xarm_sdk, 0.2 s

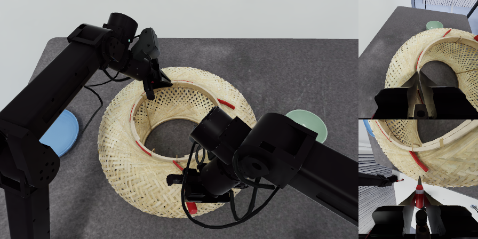R 133 -27 201, -12 46 -88, 8 -88 -47, 17. L 441 22 196, 13 -71 -69, -98 -19 0, 6. Camera 0 0 700, 54 -1 -84, -1 -100 1
right.set_servo_cartesian([132.6, -27.4, 200.9, -152.0, 4.2, 7.3])
right.set_gripper_position(161)
left.set_servo_cartesian([441.5, 21.8, 195.8, 179.7, -46.0, -78.9])
left.set_gripper_position(52)

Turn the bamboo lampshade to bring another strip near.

right.set_servo_cartesian([135.0, -26.4, 199.5, -151.7, 3.8, 7.7])
right.set_gripper_position(0)
left.set_servo_cartesian([444.7, 29.3, 188.6, 179.2, -44.6, -77.2])
left.set_gripper_position(0)
